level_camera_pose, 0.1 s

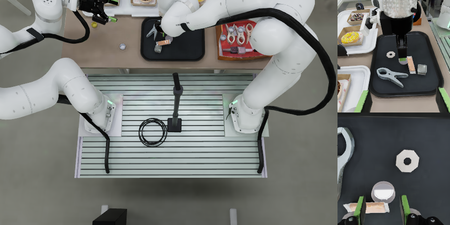R -8 1058 659, 0 100 -1, 100 0 -3, 52. L -239 893 668, 90 44 -2, -2 0 -100, 88. Camera 1108, -1 98 22, 100 1 0
R498764415500600499600500497052 L440723417590544498498500400088

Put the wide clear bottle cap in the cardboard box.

R498767415500600500600500497052
